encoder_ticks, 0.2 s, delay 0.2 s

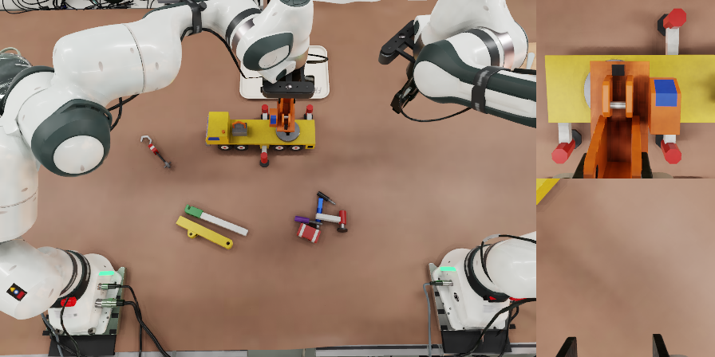R joints 15 -17 11 -139 3 123 -20, 401 -329 261, 1 0 -100, 69 -72 0, 57. L joints -35 42 -22 -75 16 113 123, 473 -38 175, -1 1 -100, 2 100 1, 37. Camera -86 10 1033, 35 1 -94, -1 -100 -1
2215,1858,2171,470,2085,3444,1815,57,1650,2521,1800,1193,2234,3339,3449,37

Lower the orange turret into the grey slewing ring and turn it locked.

2215,1858,2171,470,2085,3444,1815,57,1655,2540,1795,1199,2225,3352,3451,0
